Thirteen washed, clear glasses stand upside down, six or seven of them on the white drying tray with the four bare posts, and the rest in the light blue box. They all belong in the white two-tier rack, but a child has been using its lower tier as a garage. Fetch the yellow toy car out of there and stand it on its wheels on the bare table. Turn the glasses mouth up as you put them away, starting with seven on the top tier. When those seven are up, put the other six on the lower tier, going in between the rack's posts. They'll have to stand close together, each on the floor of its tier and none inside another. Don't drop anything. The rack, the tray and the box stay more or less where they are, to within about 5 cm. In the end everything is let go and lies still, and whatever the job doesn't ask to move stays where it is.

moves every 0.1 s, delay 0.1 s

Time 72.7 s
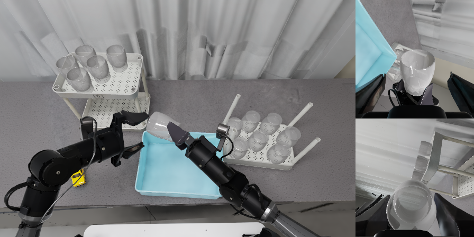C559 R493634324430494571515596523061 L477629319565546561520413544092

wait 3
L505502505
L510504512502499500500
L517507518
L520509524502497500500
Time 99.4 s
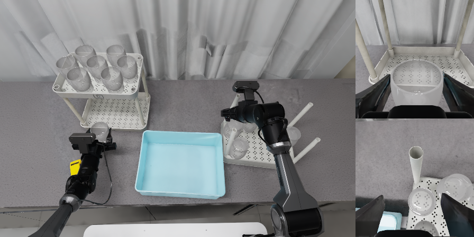C559 R554670357494585552600504505081 L422686351499523597600502501070

R506512499497500497500 L500495503503499498490
R503505499 L499495502
L499497501
hold
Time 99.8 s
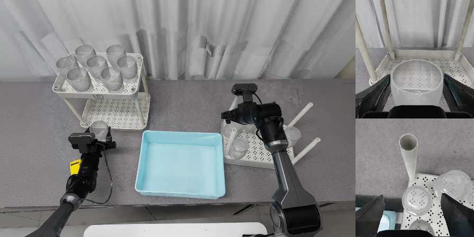C559 R555673357496587550600502505081 L422685352498521598600501502070

hold
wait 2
R504508500 L500495510503500500490
R507516500502500500500 L500491520505500500490
R507526498 L500486538508500499490
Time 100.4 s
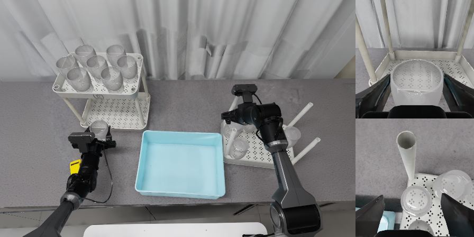C559 R556677357496587549600501505081 L422685354498520598600500502070

R505531497 L500483551511499499490
R501529500501500501500 L500487558511500499490
R499526504 L500491558510500499490
R498517504 L500497560507500500490
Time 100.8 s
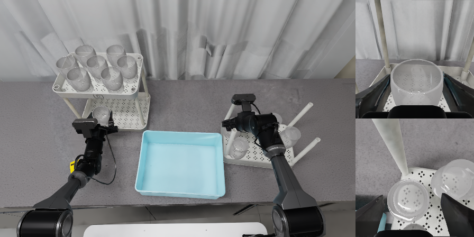C559 R558688356497586550600500506081 L422685376497510599600498503070

R497514504500500501500 L501499562504500500490
R497509502 L500496558500500502490
R497505501 L499493553497501503490
R498502500499500501471 L499489544495501503490
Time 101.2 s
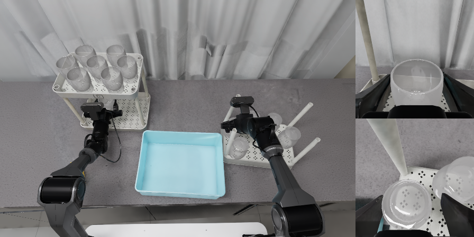C559 R558691357497586550600500506075 L422690397497513599600498503070

R498501500499500501471 L498486538495501503490
R499501500499500501484 L499491523497501503490
R499501500499500501491 L499497511
R499501500499500501491 L499497502502501503490
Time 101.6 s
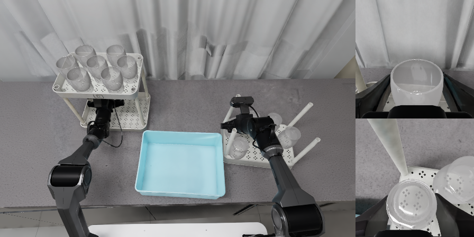C559 R558691357497586550600500506061 L421696406497519598600498503070

R500501500499500501491 L499493499503501502490
R500491501500500501490 L499482497504500502514
R499482501502501501490 L499482496503500502514
R501468498501503504490 L499489490499500502509
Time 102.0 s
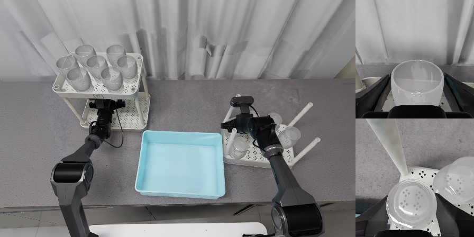C559 R558690357496587549600501506061 L421696407498517599600500502082

R502455496502506507490 L500497483494500501500
R509439493504513515490 L502493472496500500500
R515430490507519521490 L505485463500500499500
R521418484513524525490 L510475451509500496500
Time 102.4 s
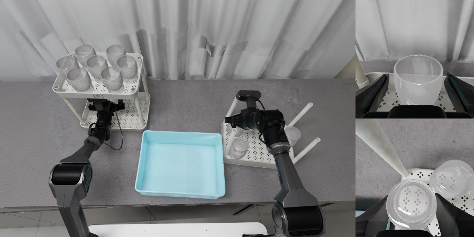C559 R561678355492587549599512494061 L421698401497520598600499503083

R522410479518526526490 L516468444516500494500
R511400480526526528490 L522463434519502489500
R499393483533526531490 L524462427519504485500
R465404492533518537490 L530461424515510476500
